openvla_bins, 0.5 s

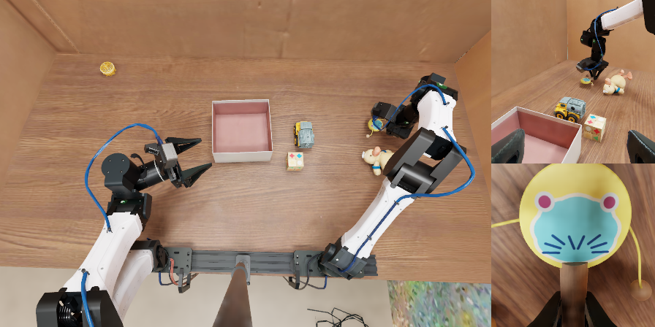R 504 -112 899, 9 27 96, 53 -83 18, 14. L -108 -24 637, 91 -38 15, 40 86 -31, 68. Camera 843, 1 -32 -95

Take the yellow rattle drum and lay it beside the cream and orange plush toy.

127 128 129 129 129 128 0 128 128 128 128 128 128 191
